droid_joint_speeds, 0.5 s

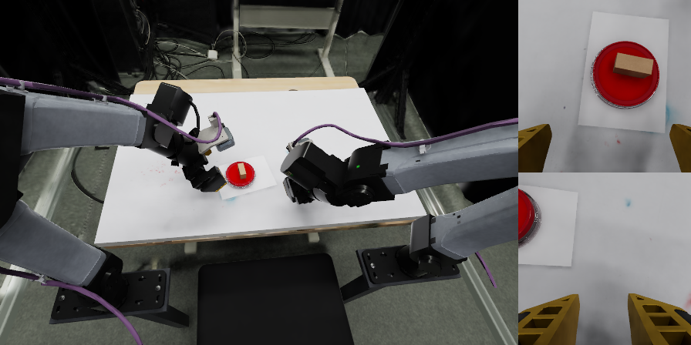R joints 62 80 34 -18 28 37, 204 -97 56, 60 11 -79, 28 -96 8, 35. L joints -25 89 44 -20 25 39, 264 106 58, 16 -55 -82, -94 -33 4, 93. Camera -110 62 583, 55 -10 -83, -11 -99 5

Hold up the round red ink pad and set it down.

[0.10, 0.23, 0.01, 0.23, 0.07, 0.03, 0.68, -0.06, 0.22, 0.05, 0.12, 0.09, 0.12, 0.00]
